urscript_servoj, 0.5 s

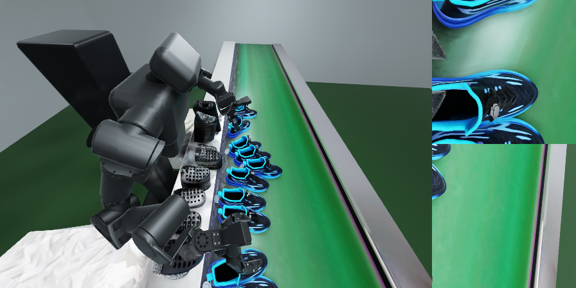R joints 25 -11 -32 -155 -3 72 43, 370 -328 209, 77 23 -59, 26 -96 -4, 108. L joints 20 63 -2 -148 122 18 89, 289 274 163, 35 14 -93, 40 -92 1, 34. Camera 242 -412 782, -9 65 -75, 99 13 0
servoj([0.4398, -0.1959, -0.5509, -2.6978, -0.0576, 1.2589, 0.7443]) # right
rq_move(0) # right
servoj([0.3525, 1.1069, -0.0367, -2.5873, 2.1343, 0.3096, 1.5601]) # left
rq_move(176) # left

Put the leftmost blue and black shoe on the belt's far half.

servoj([0.1701, 1.2085, -0.2994, -2.6067, 2.1314, 0.1299, 1.5715]) # left
rq_move(177) # left
